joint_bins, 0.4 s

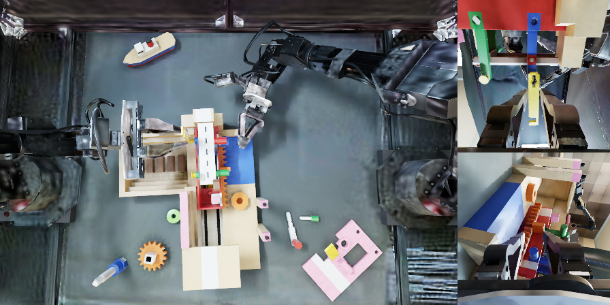R joints -40 42 1 69 92 -52, 106 -33 84, -90 38 -24, -26 -1 97, 25. L joints 26 2 67 23 -72 -9, 92 92 180, 6 -100 2, 100 6 -2, 15. Camera 0 1 699, 12 0 -99, 1 -100 0

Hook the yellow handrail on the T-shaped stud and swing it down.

128 128 128 128 128 128 111 126 128 129 126 128 129 0
